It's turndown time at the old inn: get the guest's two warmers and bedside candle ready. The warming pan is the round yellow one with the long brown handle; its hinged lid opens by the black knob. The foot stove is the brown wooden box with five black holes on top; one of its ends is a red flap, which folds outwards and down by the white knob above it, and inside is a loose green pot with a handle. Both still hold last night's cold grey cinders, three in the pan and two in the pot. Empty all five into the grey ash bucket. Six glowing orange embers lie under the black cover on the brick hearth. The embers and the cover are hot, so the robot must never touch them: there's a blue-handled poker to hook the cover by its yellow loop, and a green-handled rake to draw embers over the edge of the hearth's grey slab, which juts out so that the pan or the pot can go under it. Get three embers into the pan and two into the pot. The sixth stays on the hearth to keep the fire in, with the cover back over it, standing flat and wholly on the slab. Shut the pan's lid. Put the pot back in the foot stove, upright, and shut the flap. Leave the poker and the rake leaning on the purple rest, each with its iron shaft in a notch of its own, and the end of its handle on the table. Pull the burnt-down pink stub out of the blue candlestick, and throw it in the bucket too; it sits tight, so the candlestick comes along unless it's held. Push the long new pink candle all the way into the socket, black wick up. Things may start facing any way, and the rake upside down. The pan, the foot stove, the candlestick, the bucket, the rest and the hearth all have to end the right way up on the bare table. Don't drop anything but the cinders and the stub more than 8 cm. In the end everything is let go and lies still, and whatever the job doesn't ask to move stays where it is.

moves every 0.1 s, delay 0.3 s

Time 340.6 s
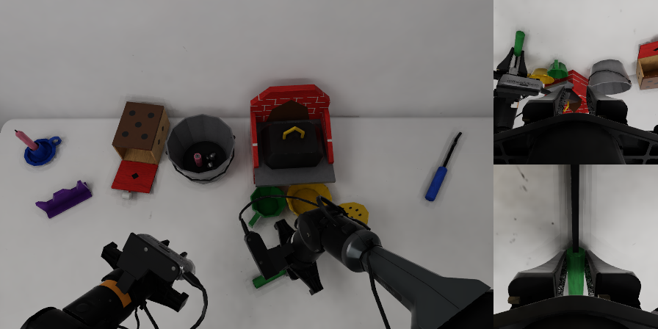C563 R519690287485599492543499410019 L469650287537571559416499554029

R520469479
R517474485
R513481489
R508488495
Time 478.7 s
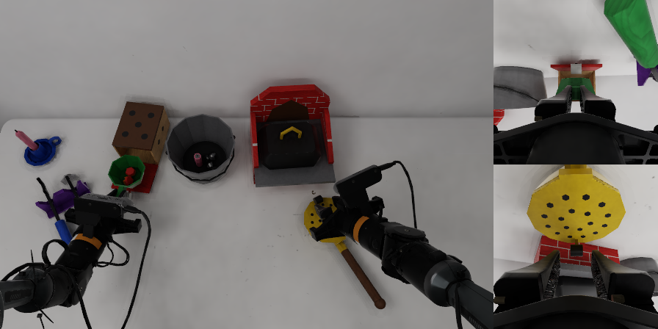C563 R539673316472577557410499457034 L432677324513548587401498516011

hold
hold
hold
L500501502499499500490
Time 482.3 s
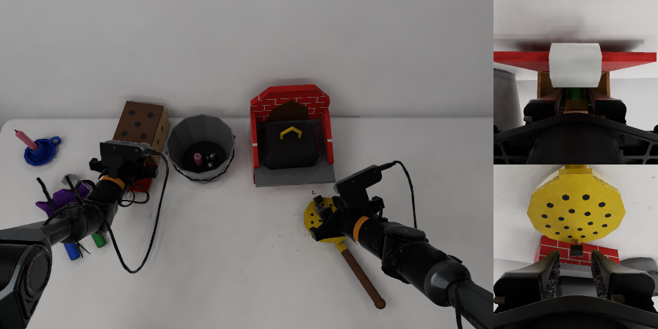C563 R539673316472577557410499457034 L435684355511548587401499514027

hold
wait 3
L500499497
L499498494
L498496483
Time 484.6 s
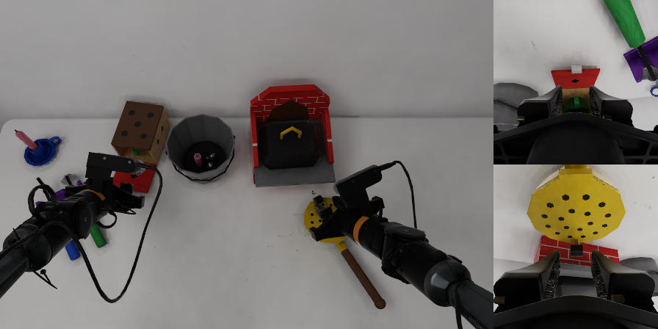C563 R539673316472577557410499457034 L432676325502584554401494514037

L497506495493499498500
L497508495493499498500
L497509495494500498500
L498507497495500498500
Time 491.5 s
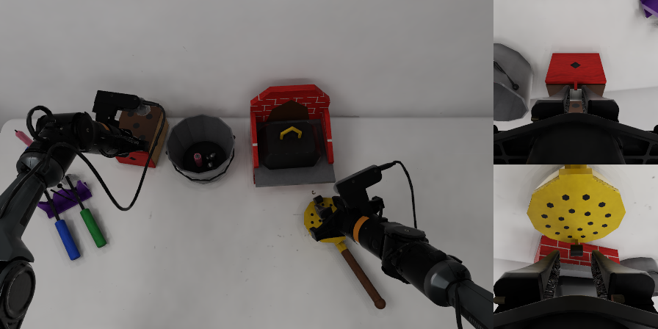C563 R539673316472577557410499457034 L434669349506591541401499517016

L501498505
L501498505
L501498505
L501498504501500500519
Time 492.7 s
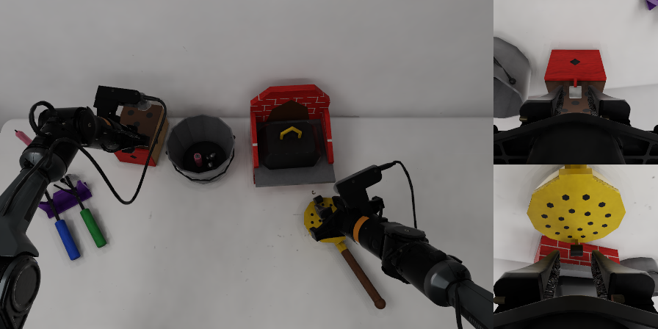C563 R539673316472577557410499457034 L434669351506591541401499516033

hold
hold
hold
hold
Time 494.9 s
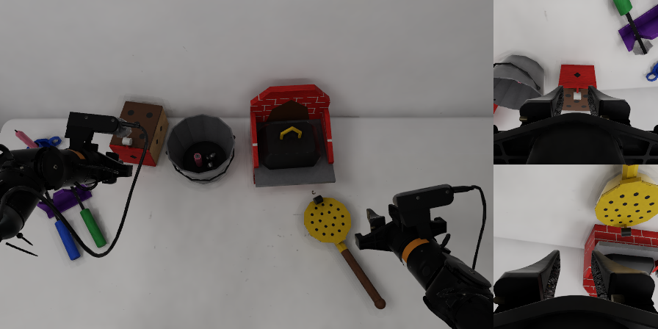C563 R564657306495571570401506487034 L432656327507588548401501513033

R524487487500509505500 L493491464510496500500
R514492492500505503500 L493492468510497500500
R507496495 L495493475508497500500
R504498498 L495495481507498500500
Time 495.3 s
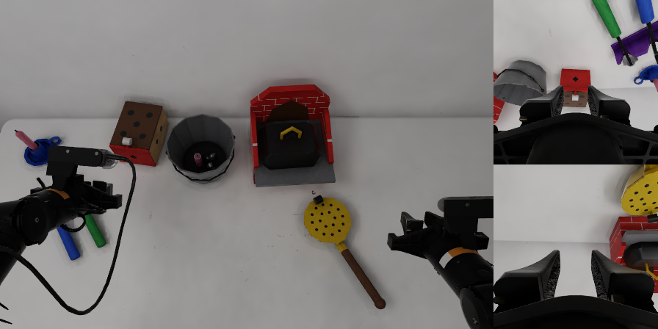C563 R575650301502572570400500503034 L430653314506582557400500509033

R502499499 L496496485506498500500
L496497487505498500500
L497497489504499500500
L497498491504499500500
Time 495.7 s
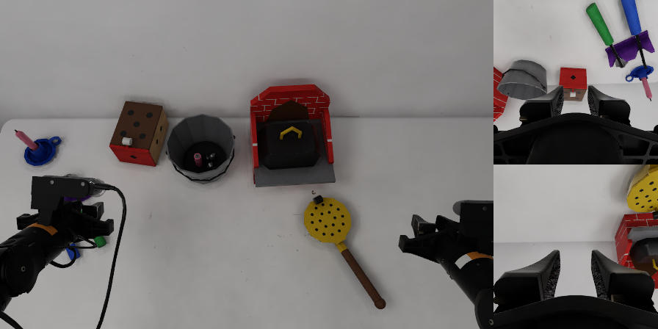C563 R577650300502572569400499504034 L429651305504577564400500507033

L497499492503499500500
L498499496
L498499496502499500500
L498499495502499500500
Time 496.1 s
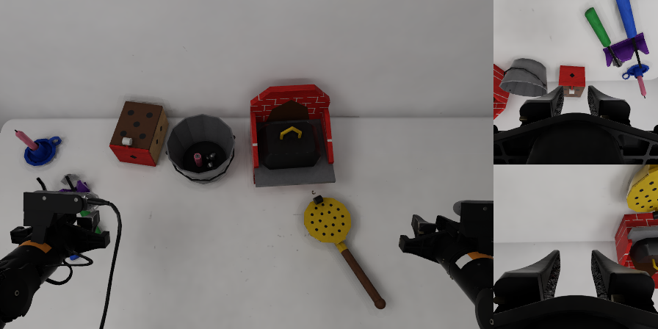C563 R577650300502572570400499504034 L428650302504574568400500506033

L497500494
L498500497
hold
hold
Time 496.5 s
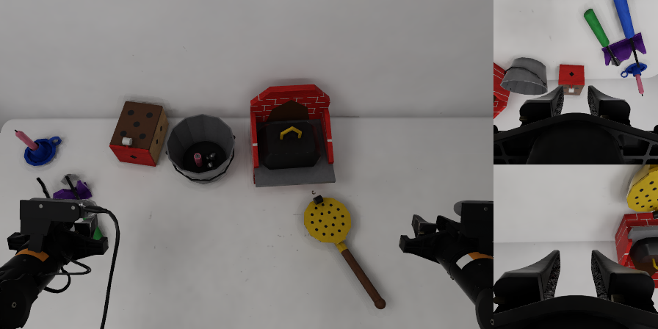C563 R577650300502572570400499504034 L428649300503572569400499506033

hold
hold
hold
hold
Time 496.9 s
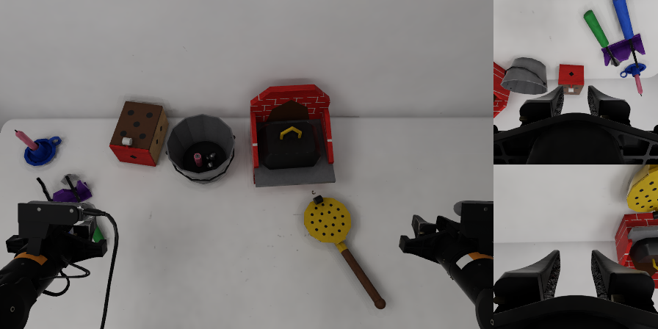C563 R577650300502572569400499504034 L428649300503572569400500505033

hold
hold
hold
hold
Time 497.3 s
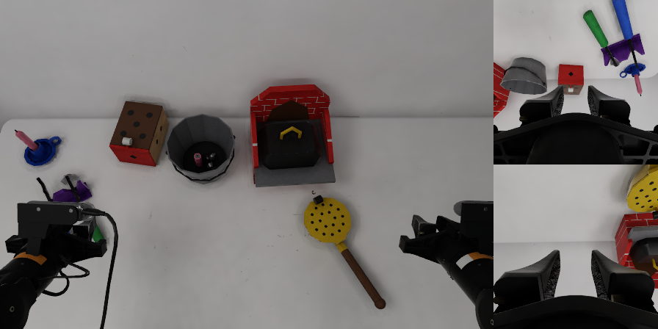C563 R577650300502572569400499504034 L428649300503572569400500505033

hold
hold
hold
hold
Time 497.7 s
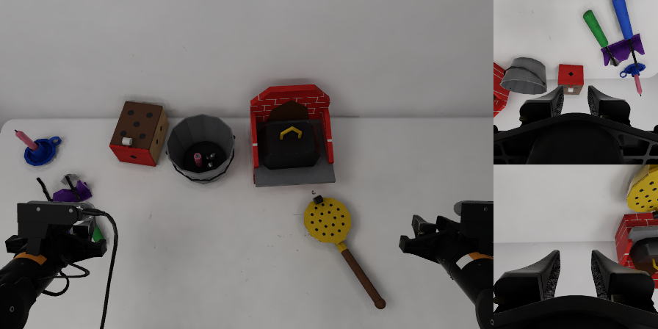C563 R577650300502572570400499504034 L427649300503572569400500505033

done
